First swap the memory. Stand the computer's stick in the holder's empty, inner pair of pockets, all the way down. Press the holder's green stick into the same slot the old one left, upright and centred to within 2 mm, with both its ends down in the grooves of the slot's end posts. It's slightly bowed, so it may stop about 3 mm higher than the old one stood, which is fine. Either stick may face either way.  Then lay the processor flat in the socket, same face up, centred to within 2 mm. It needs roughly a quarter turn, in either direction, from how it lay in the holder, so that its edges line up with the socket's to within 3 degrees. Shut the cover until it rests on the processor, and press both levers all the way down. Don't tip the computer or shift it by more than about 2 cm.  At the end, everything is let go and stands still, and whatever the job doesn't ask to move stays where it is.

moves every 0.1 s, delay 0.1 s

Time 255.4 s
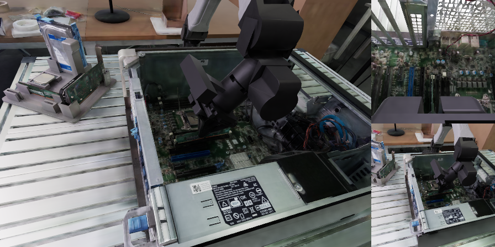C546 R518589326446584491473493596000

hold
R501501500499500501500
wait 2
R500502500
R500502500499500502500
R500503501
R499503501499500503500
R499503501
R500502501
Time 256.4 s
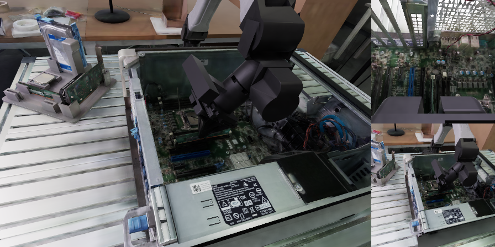C546 R518589326444582490473493596000

hold
hold
hold
hold
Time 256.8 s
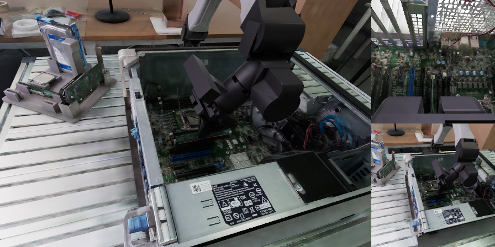C546 R518589326443582490473493596000

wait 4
R501500501
R502499501
R502499501
R502498501
R502497501500500500500
R502496501
R501496501500500501500
R500496501500500502500
R500496501499500503500
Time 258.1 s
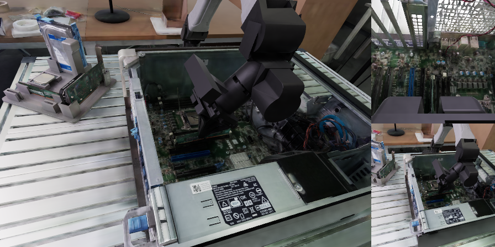C546 R518589326442581490473493596000

R500496501499500503500
R500496501
R500496501
R500496501
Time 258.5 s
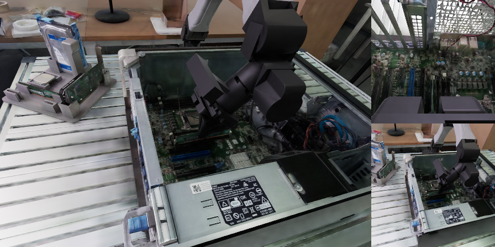C546 R518589326441580489474494596000

R500496501
R500496501
R500496501
R500497501
R500497501
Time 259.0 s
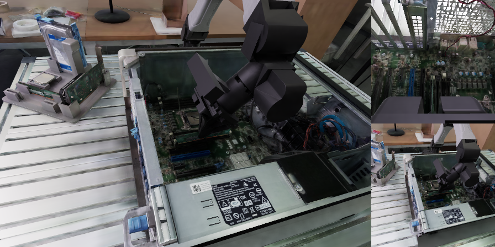C546 R518589326440579489474494596000

R500497501
R500497501
R500497501
R500497500
R500497500
R500497500
R500497500
R500498500
R500498500
R501498500
R500498500
R501498500
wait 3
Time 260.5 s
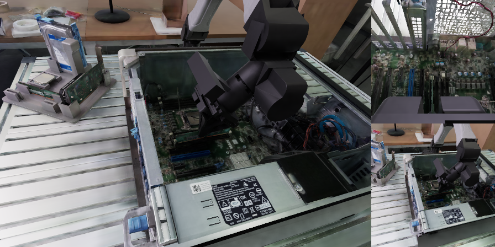C546 R518588326440579489474493596000

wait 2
R500500500500500501500
hold
R500500500500500502500
hold
R499501499499500503500
R499502499499500503500
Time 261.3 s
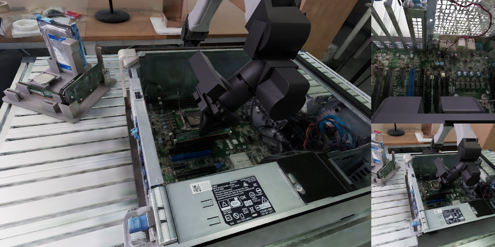C546 R518588326439578489473493596000

R499503500499500503500
R499503500499500503500
R499504500
R499504500
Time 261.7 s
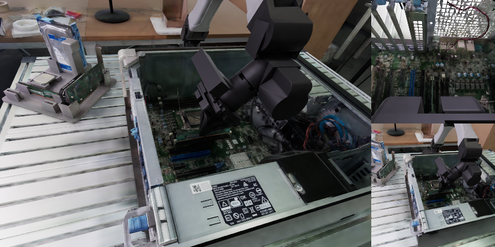C546 R518587326437577488474494596000

R500505500
R500505500
R500504500
R500503500
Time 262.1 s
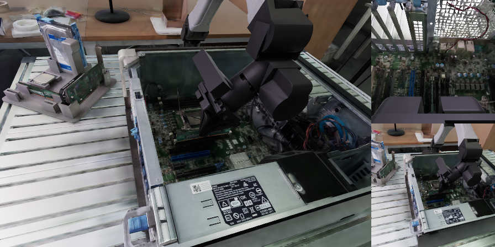C546 R518588326436576487473494596000

R500503500
R500503500
R500503500
R500502500
R500502500
R500502500
R500502500
R500502500
R500502500
R500502500
R500502500
R501502500
R501502500
R501502500
R500502500
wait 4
R501501501
hold
hold
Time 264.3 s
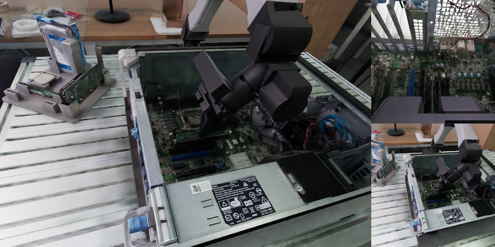C546 R518589326436576487473493596000

R501498501
R500498501
R501498502
R500498502
R500498502
R500497502
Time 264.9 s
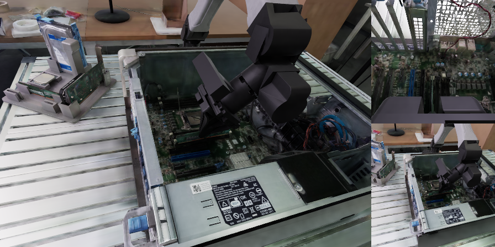C546 R518589326436576487473494596000

R500496501
R500496501
R500496501
R499496501
R499496501
R500496501
R500496501
R500496501
R500496500
R500496500
R500497500
R500497500
R500497500
R500497500
R500497500
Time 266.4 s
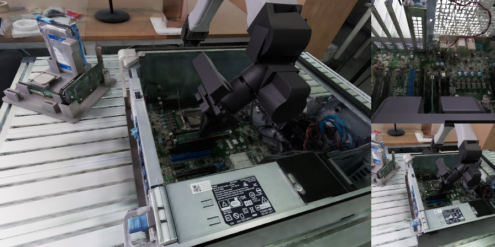C546 R518589326436576488474494596000

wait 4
R499500499
hold
R498501500
R498501500
R498502500
R498502500
R498503500
R497504500
R497504501
R498504501
R499504501
R499504501
R498504501
R498504501
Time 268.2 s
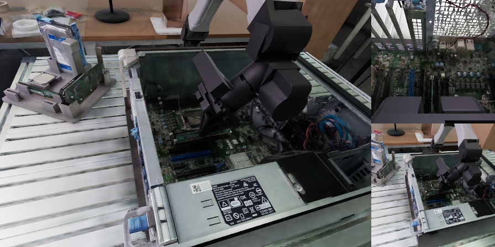C546 R518588326436576487474494596000

R499503501
R499502501
hold
hold
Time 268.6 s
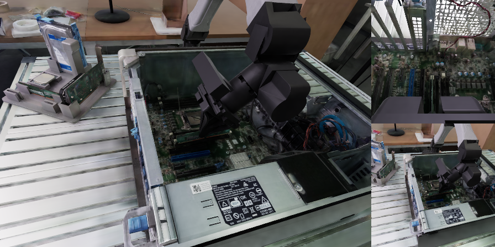C546 R518589326437576487473494596000

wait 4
R498501501
R498501501
R498500500
R498500500
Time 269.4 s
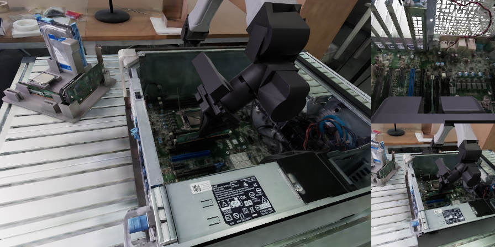C546 R518589326437576487473494596000

R498501500
R498501499
R498501500
R498502500
R498502500
R498502500
R498502500
R499501500
R499501501
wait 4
R500502500
R500502500
R500503500
R500503500
R500503501
R500504501
R499504501
R499503501
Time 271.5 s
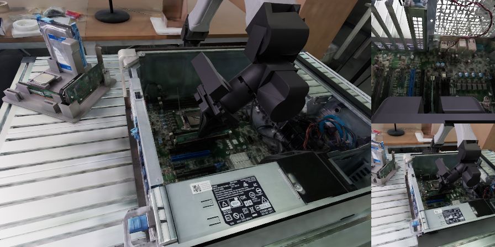C546 R518589326437576486473494596000

R499503501
R500503501
R499503501
R499503501
R500503501
R500503501
R500503501
R500504501
R501504501
R501504501
R502504502
R502505502
R502505502501500501500
R502505502
R502505502
R502505502
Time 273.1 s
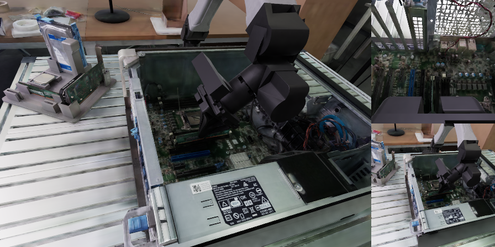C546 R518589326436576486473495596000

R502505501
R502505501
R502505501
R502505501
R502505501
R502504501
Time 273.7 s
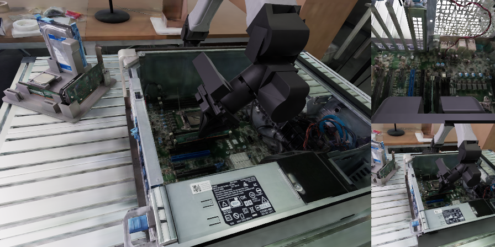C546 R518589326435575486473495596000

R502504501
R502504501
R502504501
R502504501
R502504501501500500500
R502504501
R503504501
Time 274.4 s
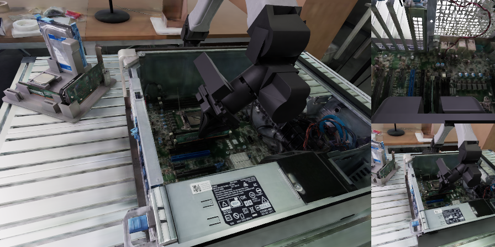C546 R518590326434574486473494596000

R503505501501500500500
R503505501
R503505501500501500500
R503505501
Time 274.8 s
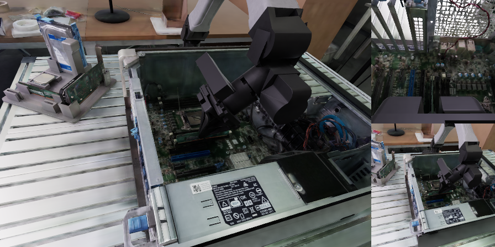C546 R518590326433573486473494596000

R503505501
R503504501
R503505501
R503505501
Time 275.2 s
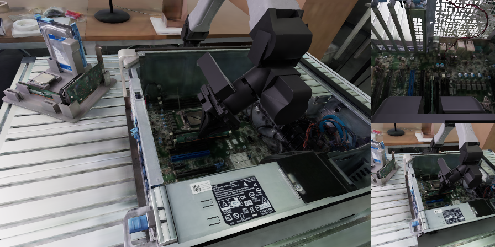C546 R518590326432572486474494596000

R503504501
R503505501
R503505501
R503503501501500498516
R502502500501500498516
R503502500501500498515
R503496497
R503495496498500497500
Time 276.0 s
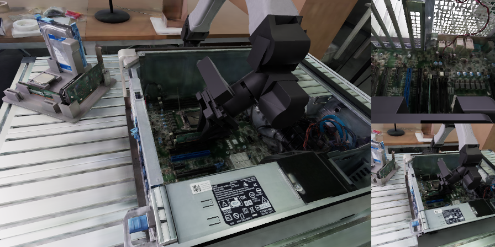C546 R518592327432572488474492596019

R503495496498500497500
R503495496498500497500
R503495496498500497500
R503495496498500497500
R503495496498500497500
R504491495498500496500
R505486494498500494500
R506485494499500488500
R506483494500500483500
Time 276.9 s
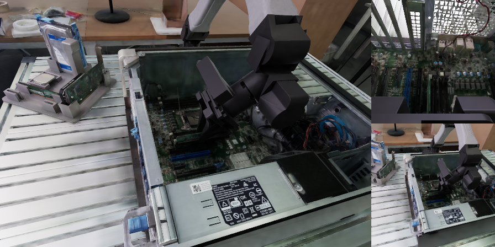C546 R518592327433574488474492596018

R507482495500500478500
R508481496500500474500
R509480496500499472500
R510478496500498472500
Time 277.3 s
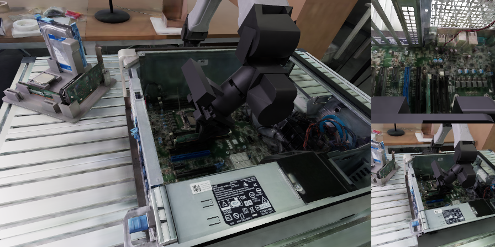C546 R518592327449586493476493597018

R511478497499497476500
R512477497498497481500
R511477497497496487500
R511477497497496491500
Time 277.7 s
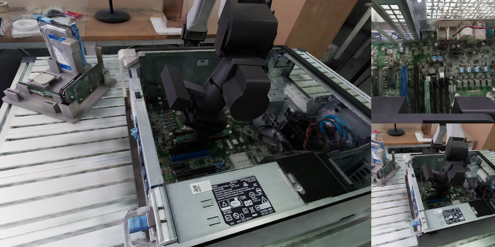C546 R518592327465594496477495597017

R509477497496496494500
R508476497496497495500
R508476496496497496500
R508476496496497496500
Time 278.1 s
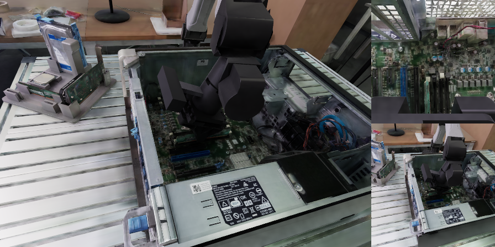C546 R518592327467594497477495597017

R506477496496497497500
R503480494495498499500
R501486490494499500500
R500495491495500501500
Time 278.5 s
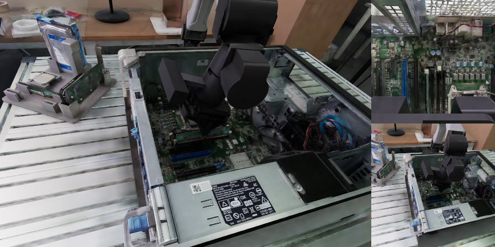C546 R520585328471596495474497597017

R500502494
R499504496
R499504497
R498504498
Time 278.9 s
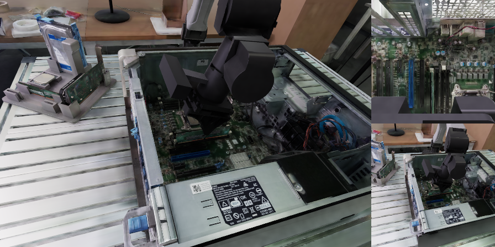C546 R520585326471595492474500596017

R497504500
R498504502
R498504503
R499504503
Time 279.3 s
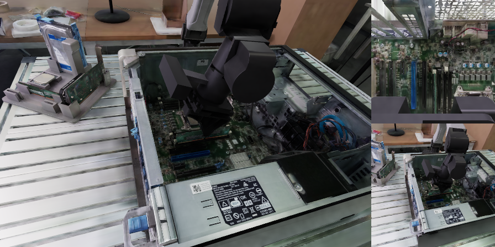C546 R520585326470595492474500597017

R499502502
hold
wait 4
R500501501501500500483
R500501500501500500483
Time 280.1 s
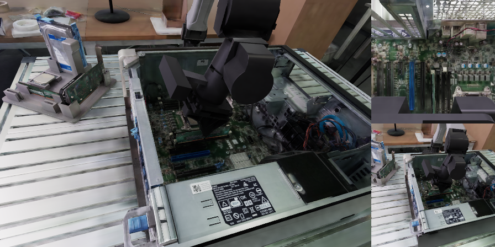C546 R520585326470595492474500597011

hold
hold
hold
hold
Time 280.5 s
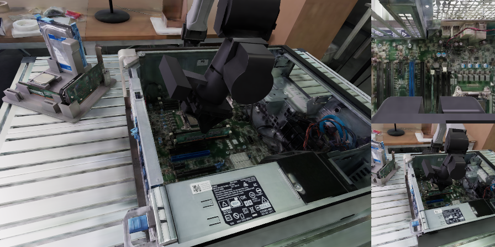C546 R520585326470595492474500597000

hold
hold
hold
hold
hold
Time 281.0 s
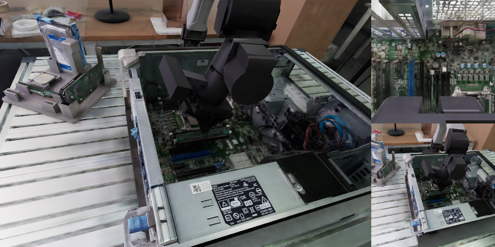C546 R520585326470595493474499597000

hold
R500503500
R500505501
R500505501
R500505501
R500505501
R500505501
R500505501
R500505501
R500505502
R500505502
R501502501500500500519
R501500500500500500519
R501500500500500500517
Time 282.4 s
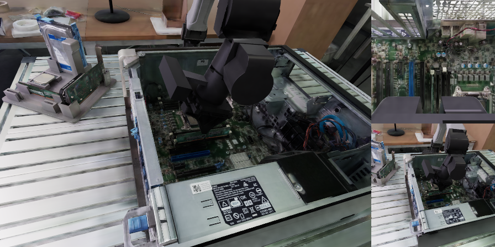C546 R520586326470595493474499597022

hold
R502498499
R501498499
R501498499
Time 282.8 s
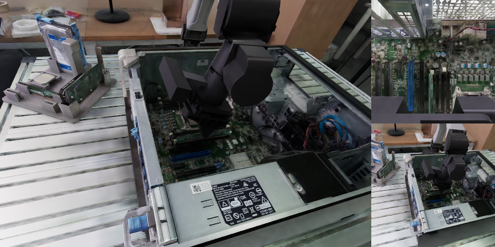C546 R520586326470595493474499597019

R501498499
R501498499
R501498499
R501498499
R501498500
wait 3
R500499498500500500493
R500500497500500500493
R500500497500500500485
R500502499500500500492
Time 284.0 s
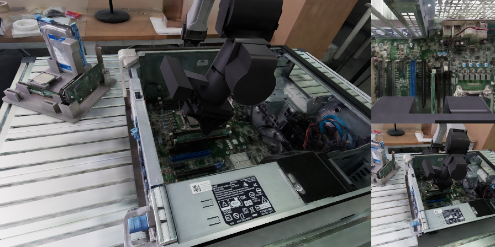C546 R520585325470595492474500597005

R499503501
R500503499
R500503499
R500503499
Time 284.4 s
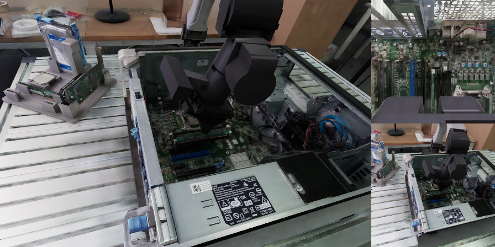C546 R520585326470595493474499597000

R500503499
R500503499
R500503499
R500503499
R500503499
R500503499
R500503499
R500503499
R500503499
R500503499
R500504500
R500505500
R500505500
R500505500
R500505501
R500505501
R500505500
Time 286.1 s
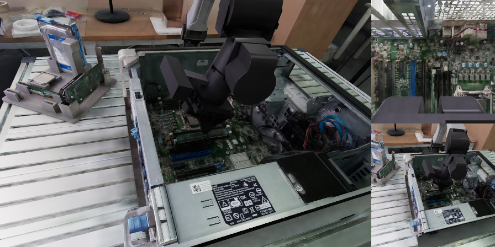C546 R520585326470595492474500597000

R500505501
R500505501
R500505501
R501503501501500500519
R501501501501500500519
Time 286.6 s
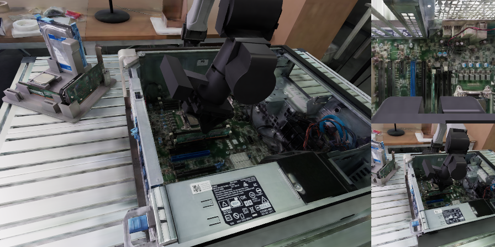C546 R520585326470595492474500597003

R501501501501500500517
R501500503
R501499504
R501499504
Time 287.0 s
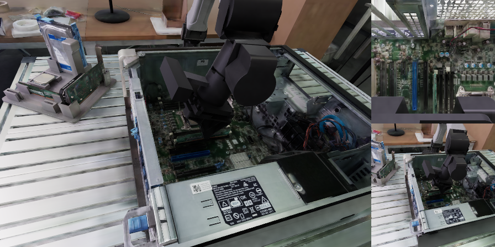C546 R520585325470595491474501597020

R501499504
R501499504
R501499504
R500498504
R500498503
R500498502
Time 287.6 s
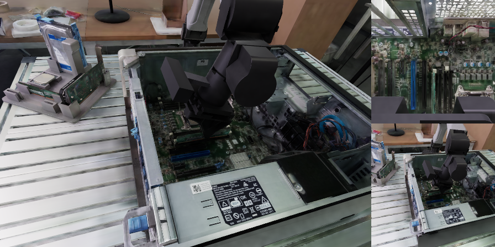C546 R520586326470595492474499597020

R500498500
R500498499
R500498498
R500498498
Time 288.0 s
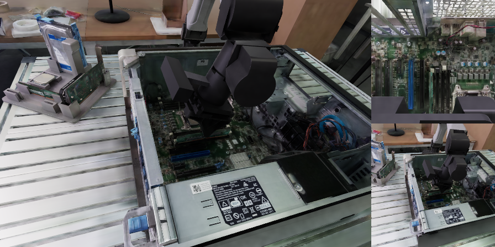C546 R520586326470595493474498597020

R500498498
hold
hold
hold
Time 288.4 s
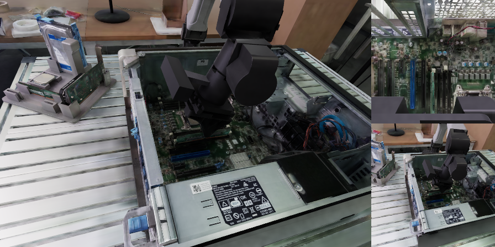C546 R520585326470595493474499597020

hold
R496501499499500499500
R493501499498500499500
R491502498497500499500
R490502498497499500500
R488500499496499500500
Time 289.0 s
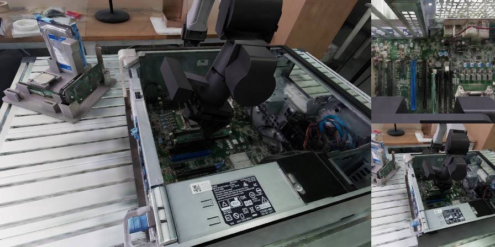C546 R520586325470595492474500597020

R488498497495499500500
R490496498495498500500
R493492497495498499500
R496489497495498499500
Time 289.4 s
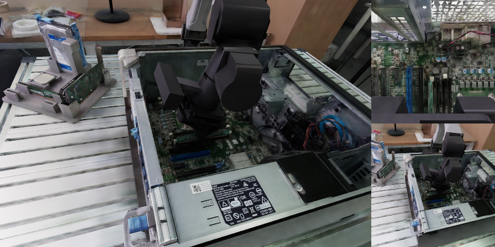C546 R517589325470595492475500597020

R498488498496498499500
R498489499496498500500
R498490500497499500500
R498491500497499500500
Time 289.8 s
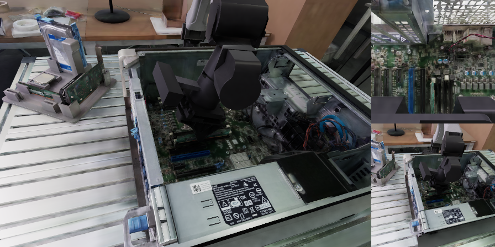C546 R517587325470595489474503596020

R498494499
hold
R499503501
R500503501
